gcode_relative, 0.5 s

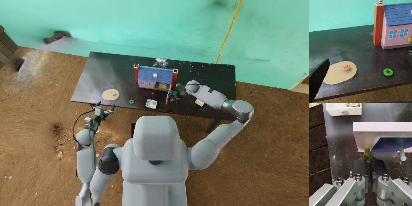R 514 -118 62, 13 44 -89, 96 -28 0, 7. L 416 329 221, 92 -27 -29, -27 -96 2, 100. Camera -142 7 1274, 47 -1 -88, 0 -100 1

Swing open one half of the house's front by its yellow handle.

T1 G91 G1 X1.8 Y-42.7 Z0.7 A-4.4 B1.0 C19.7 S0.0
